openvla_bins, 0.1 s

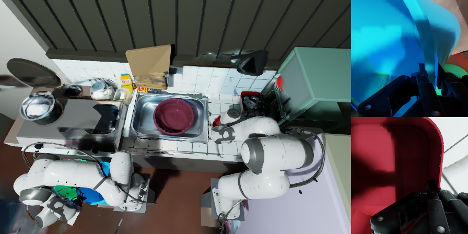R 330 126 1251, 3 43 90, -70 66 -29, 3. L -688 621 1299, 23 9 97, -48 88 3, 18. Camera 1225, 0 -46 -89

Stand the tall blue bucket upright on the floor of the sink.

128 128 128 128 128 128 0 128 128 128 128 128 128 0
